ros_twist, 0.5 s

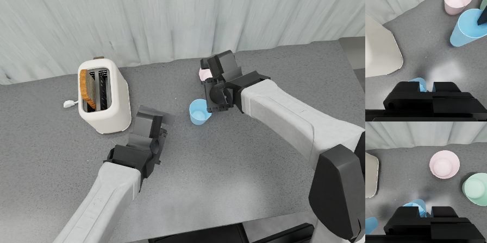R 465 -172 113, 41 8 -91, -8 -99 -12, 3. L 383 55 111, 40 -13 -91, -54 -83 -12, 4. Camera 249 -12 732, 31 -9 -95, -28 -96 0

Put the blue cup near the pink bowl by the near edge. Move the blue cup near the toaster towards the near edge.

right_twist: {linear: {x: -0.047, y: -0.059, z: -0.006}, angular: {x: -0.01, y: 0.01, z: -0.05}}
right_gripper: {position: 0.000}
left_twist: {linear: {x: -0.024, y: 0.007, z: -0.002}, angular: {x: 0.00, y: -0.01, z: 0.00}}
left_gripper: {position: 0.000}
